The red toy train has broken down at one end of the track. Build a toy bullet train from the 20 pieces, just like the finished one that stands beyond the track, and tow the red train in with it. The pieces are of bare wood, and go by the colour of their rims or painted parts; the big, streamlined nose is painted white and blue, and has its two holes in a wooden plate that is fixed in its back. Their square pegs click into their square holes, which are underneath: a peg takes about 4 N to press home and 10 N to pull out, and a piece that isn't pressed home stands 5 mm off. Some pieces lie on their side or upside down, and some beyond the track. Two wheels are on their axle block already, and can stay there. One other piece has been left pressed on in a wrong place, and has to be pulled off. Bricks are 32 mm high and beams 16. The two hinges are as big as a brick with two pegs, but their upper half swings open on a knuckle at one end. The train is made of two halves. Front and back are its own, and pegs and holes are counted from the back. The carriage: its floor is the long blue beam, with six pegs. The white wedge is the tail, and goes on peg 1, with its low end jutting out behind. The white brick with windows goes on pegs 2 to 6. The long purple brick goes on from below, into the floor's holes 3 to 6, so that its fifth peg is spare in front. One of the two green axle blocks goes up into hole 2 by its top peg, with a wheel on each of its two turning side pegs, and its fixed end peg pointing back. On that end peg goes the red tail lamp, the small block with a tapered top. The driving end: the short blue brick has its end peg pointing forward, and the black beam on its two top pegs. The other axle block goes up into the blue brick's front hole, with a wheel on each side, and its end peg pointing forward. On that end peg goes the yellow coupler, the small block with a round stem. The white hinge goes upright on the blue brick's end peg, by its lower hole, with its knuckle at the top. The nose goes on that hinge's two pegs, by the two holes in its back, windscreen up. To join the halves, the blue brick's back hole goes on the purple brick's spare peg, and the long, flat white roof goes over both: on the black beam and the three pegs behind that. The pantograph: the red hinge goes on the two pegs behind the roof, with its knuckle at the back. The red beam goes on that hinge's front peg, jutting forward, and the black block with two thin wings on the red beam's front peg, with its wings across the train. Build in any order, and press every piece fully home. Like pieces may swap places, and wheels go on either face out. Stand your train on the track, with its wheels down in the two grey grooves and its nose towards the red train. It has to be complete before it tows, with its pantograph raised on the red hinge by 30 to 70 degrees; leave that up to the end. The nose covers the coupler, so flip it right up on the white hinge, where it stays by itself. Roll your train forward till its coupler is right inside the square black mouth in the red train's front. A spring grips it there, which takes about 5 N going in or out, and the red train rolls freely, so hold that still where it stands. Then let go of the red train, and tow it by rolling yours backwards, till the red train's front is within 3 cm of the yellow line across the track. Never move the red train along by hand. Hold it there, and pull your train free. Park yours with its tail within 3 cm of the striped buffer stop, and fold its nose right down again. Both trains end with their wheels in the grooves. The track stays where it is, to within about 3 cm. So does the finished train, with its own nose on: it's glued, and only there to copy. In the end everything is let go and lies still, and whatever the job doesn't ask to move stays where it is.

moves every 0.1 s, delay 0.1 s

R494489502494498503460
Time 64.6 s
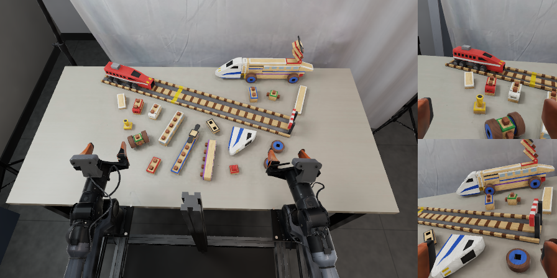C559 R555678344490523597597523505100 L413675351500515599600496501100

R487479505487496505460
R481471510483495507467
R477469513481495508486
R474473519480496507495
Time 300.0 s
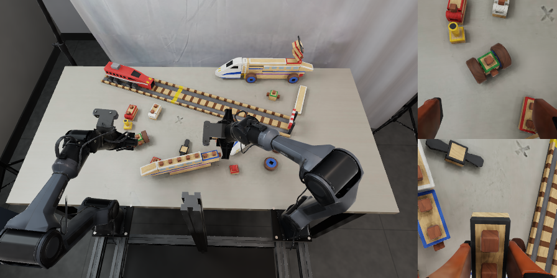C559 R501692366470586540506459591031 L421683361507586551599500486082

R492510474489485493490 L496501499
R493507478491488495490 L497500498
R494506483493491496490 L497500498
R495506487495493497490 L498500498
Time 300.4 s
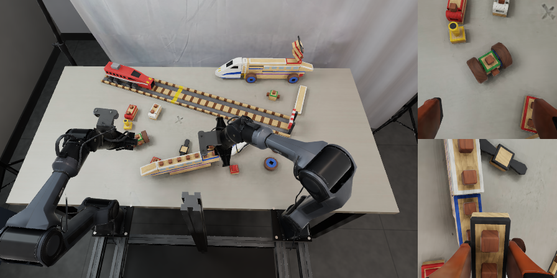C559 R498697358471592525488470595031 L421683361507586550599501486082

R496505490496494498490 L498501499
R497504491496495498490
R498502494497497499490
R499503496
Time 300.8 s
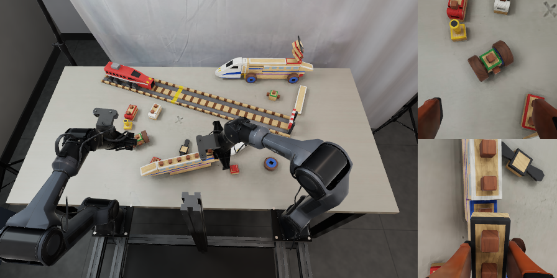C559 R497699355472594520481475595031 L420683361506587549599501486082

R499504498
R499506498
R500505499
R500503499
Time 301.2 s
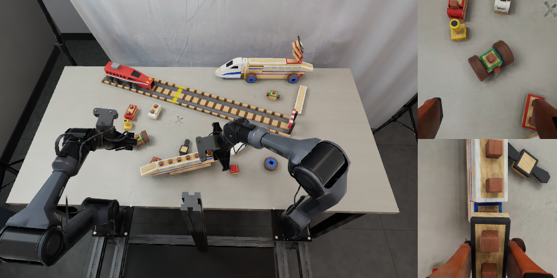C559 R497701355472594518480476595031 L420683361506587549599501486082

hold
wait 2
R500502499
R500503499
R499503500
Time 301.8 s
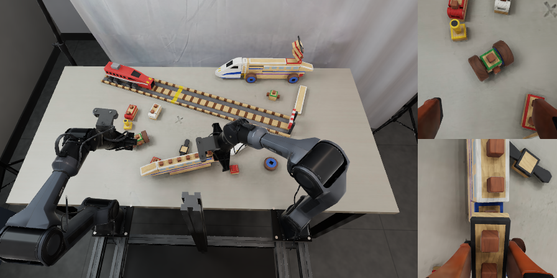C559 R497702355472594518480476595031 L420683361506587549599501486082

R499501500
R499500501
R498500501
R496500502
R495499503
R493499504
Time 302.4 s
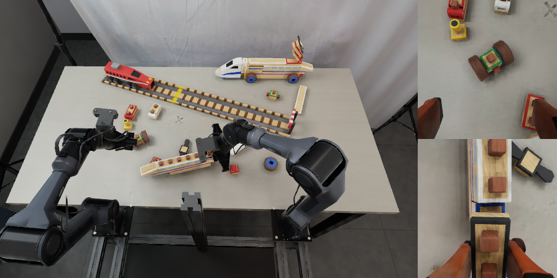C559 R497702355472594518480476595031 L420683361506587549599501486082

R491499505
R493500503
R496501502
R498501501
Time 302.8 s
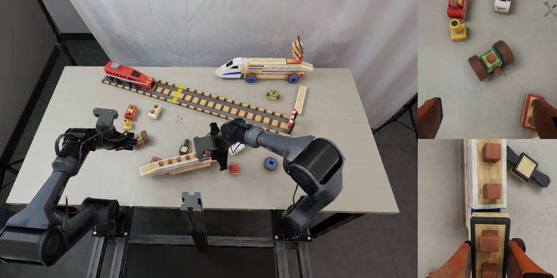C559 R495702356472594518480476595031 L420683361506587549599501486082

R498501501
R498501501
R498501501
R498500501
R498501501
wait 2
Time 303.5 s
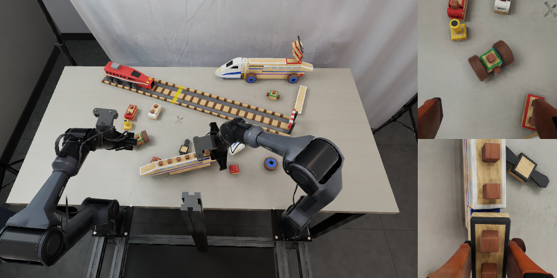C559 R495702356472594518480476595031 L420683361506587549599501486082

hold
R499501500498495497490
R499503500496491494490
R500503500494491490490
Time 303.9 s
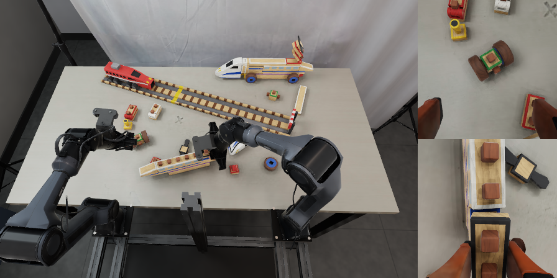C559 R494702356472595517478477595031 L420683361506587549599501486082

R502504498493495486490
R504505498492499484490
R504505498492503483490
R505505497491504483490
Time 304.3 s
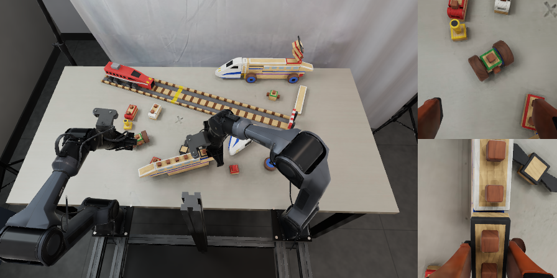C559 R493703357484598509472487595031 L420683361506587549599501486082

R506504497491505484490
R508510495494504489490
R510515493497502493490
R510517492499501497490
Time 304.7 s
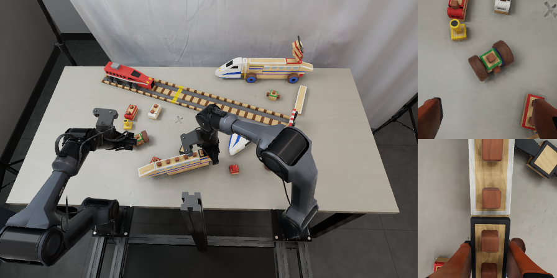C559 R493704357498600502474497596031 L420683361506587549599501486082

R511519491499501499490
R511518492495501499490
R510517493492501499490
R512526488488500493490
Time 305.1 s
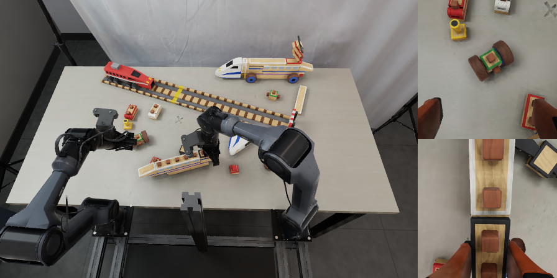C559 R493704357496600504474495596031 L420683361506587549599501486082

R515535484486500488490
R515534484491501486490
R516530485496501487490
R511514491498501493490
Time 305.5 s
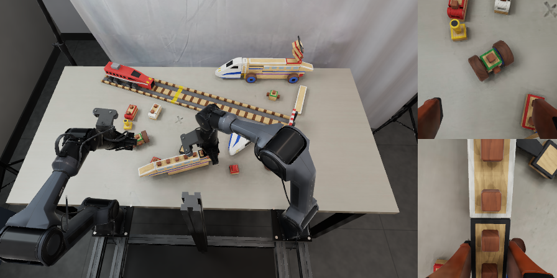C559 R493706357498600500474499597031 L420683361506587549599501486082

R506500497498501499490
R506497498
R506493497497501499490
R505494497
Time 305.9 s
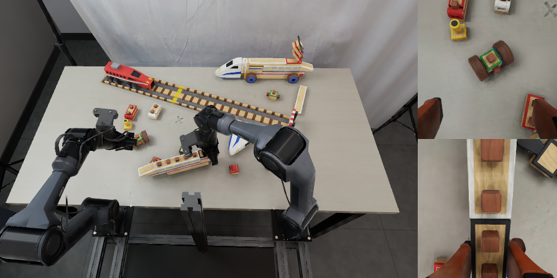C559 R493705357500600502474498597031 L420683361506587549599501486082

R505495497
R505497498
R505499499
R505499499
R505499499
R505499499
R505499499
R505499499
R504499499
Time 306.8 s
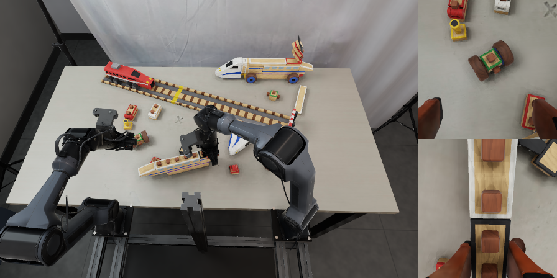C559 R493706357500600501475500597031 L420683361506587549599501486082

R504499499
R504499499
R504499499
R503499499
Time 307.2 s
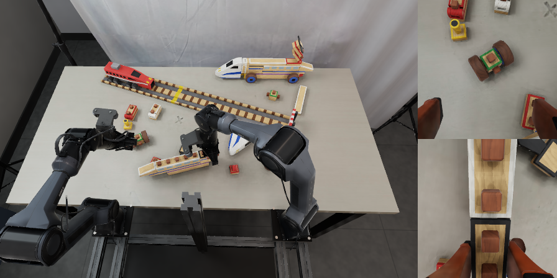C559 R493706357500600500475500597031 L420683361506587549599501486082

R503499499
R502499499
R502499499
hold
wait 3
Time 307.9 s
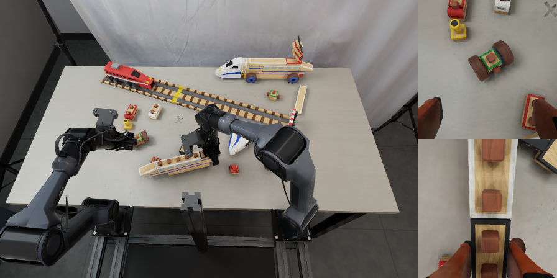C559 R494706356500600499475501597031 L420683361506587549599501486082

hold
R498500500501500500521
R498499500500500501521
R498499500501500501514
R496499501
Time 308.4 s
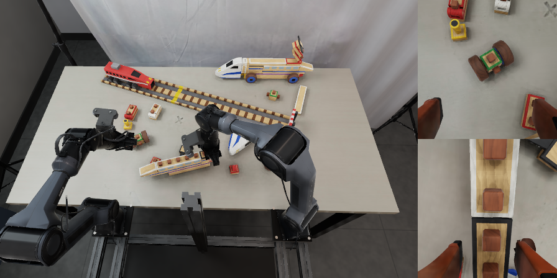C559 R494706356501600498475502597050 L420683361506587549599501486082

R497488502
R497478502
R500465510505504505500
R503456517509509509500
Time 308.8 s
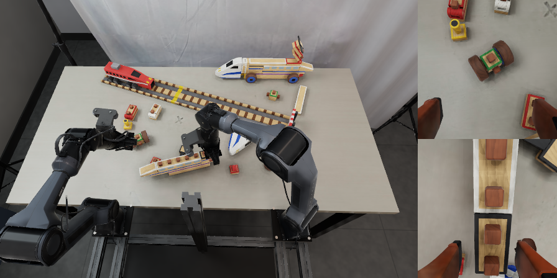C559 R494702356500600499475501597051 L420683361506587549599501486082

R506455525511514511500
R508456529512517512500
R509458531512518512500
R510458532513518513500
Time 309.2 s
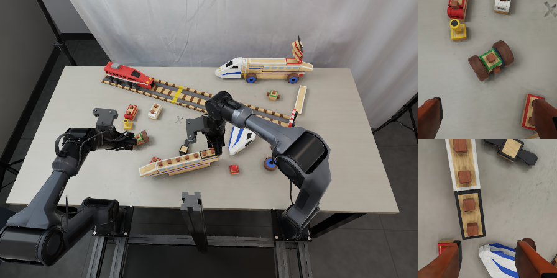C559 R497689362491599510490489599051 L420683361506587549599501486082

R510456533514517514500
R510454534515517514500
R510452534515517515500
R511451533515517515500
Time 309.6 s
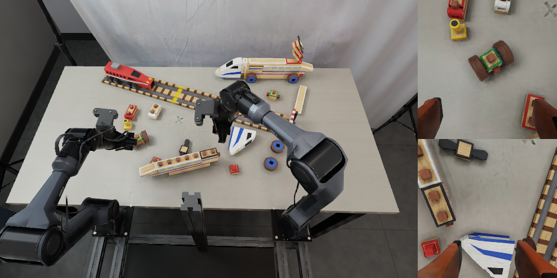C559 R502676370483595525511477597051 L420683361506587549599501486082

R513452533514517515500
R515453532514518514500
R519458533513519513500
R522464534512520513500
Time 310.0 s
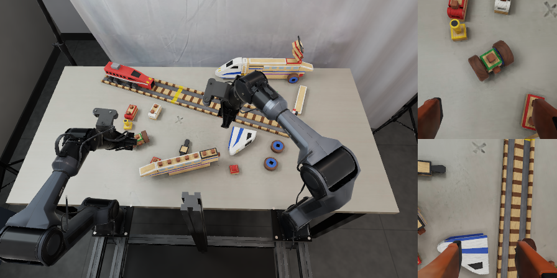C559 R507663379477588541533467589051 L420683361506587549599501486082

R526473536510521512500
R528479537508522512500
R531485536507522511500
R533489535506522511500
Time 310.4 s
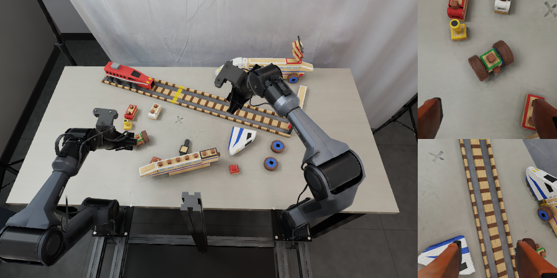C559 R517657388479582553556466575051 L420683361506587549599501486082

R522492526505515507500
R523496525504515507500
R527499527503517507500
R523499523503514506500
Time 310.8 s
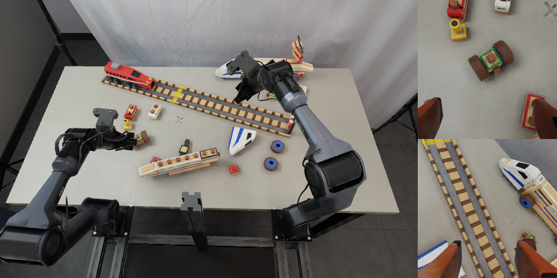C559 R525655394483579559570468564051 L420683361506587549599501486082

R526500523503515507500
R530500525504517508500
R525501521504514506500
R528503521503515506500
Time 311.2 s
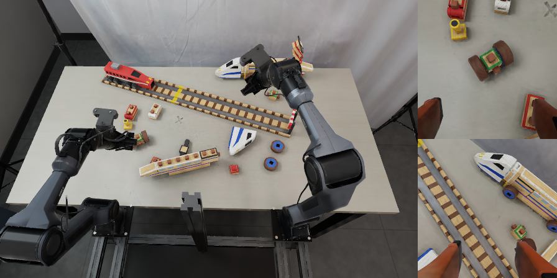C559 R535655400489577563584473547051 L420683361506587549599501486082

R532504522503516507500
R527504519503514506500
R529509519502514506500
R531513520501515506500
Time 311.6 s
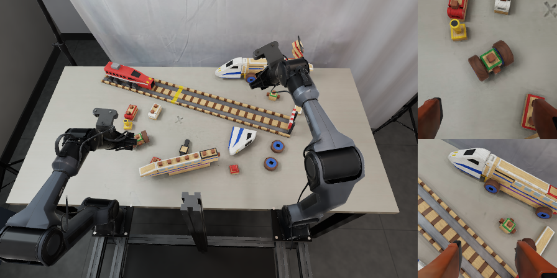C559 R545657405495575566592478532051 L420683361506587549599501486082

R530514519501514505500
R529520519500514505500
R528525518499513504500
R530529519498513505500
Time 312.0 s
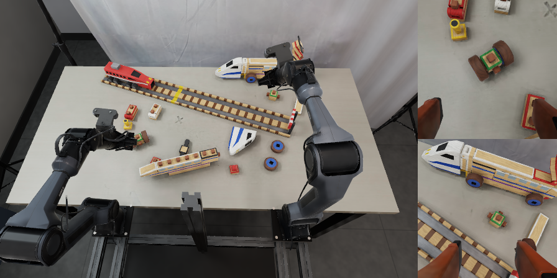C559 R554663408501576564597483518051 L420683361506587549599501486082

R529532518497513504500
R528533518497512504500
R527534517497512504500
R519523513498508503500
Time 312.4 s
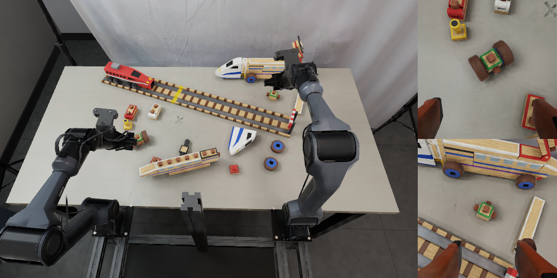C559 R563674412507580559599488505051 L420683361506587549599501486082

R519523513499508503500
R522525514499509503500
R526530517498511503500
R520521514499508502500
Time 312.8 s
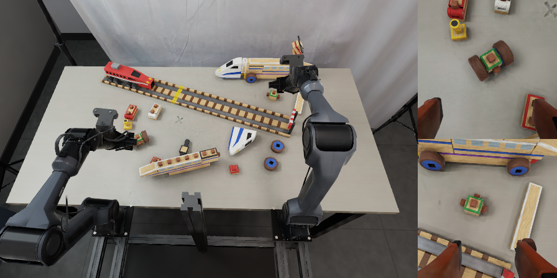C559 R570683414509584554600492495051 L420683361506587549599501486082

R520519515501508502500
R523519518502509503500
R528524520501510503500
R521517516501507502500
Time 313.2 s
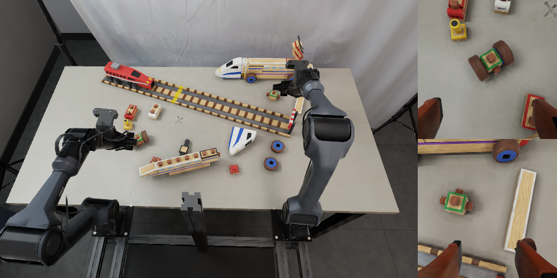C559 R577692416512586549599495486051 L420683361506587549599501486082

R521518516502508502500
R523519517503509502500
R525520519503509502500
R523517516502508502500
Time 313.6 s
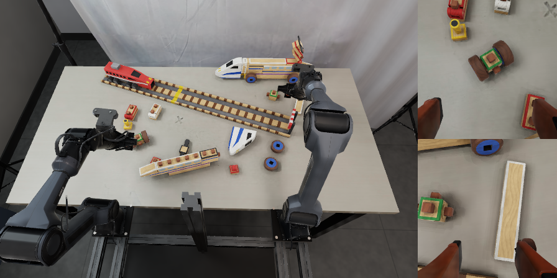C559 R583701419514588546597497476051 L420683361506587549599501486082

R518514516503506501500
R514511516503504501500
R512509515504503500500
R511507514504503500500
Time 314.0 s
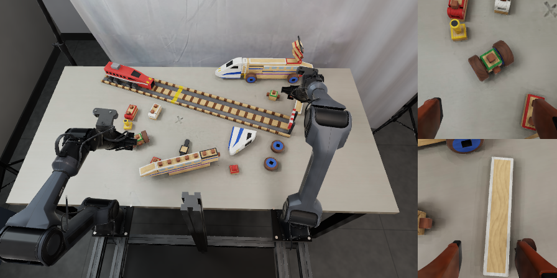C559 R588707421515588544595499470051 L420683361506587549599501486082

R510504513504503500500
R509503512503502500500
R508503512503502500500
R508503512503502500500
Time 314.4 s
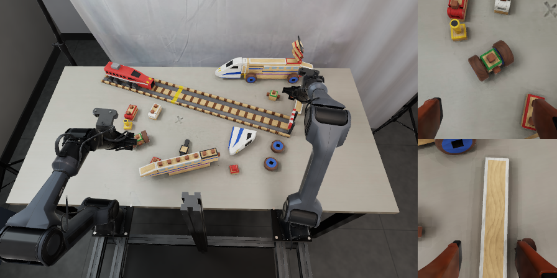C559 R590710422516588544595499468051 L420683361506587549599501486082

R508504511503502500500
R507501510503501500500
R506499509504501499500
R504497508504500499500
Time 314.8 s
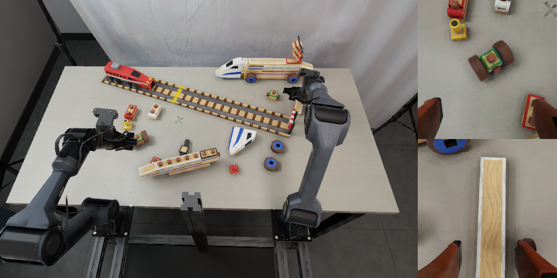C559 R592712423516589543594500466051 L420683361506587549599501486082

R503496508504500499500
R503497507503500499500
R503498506
R503498505
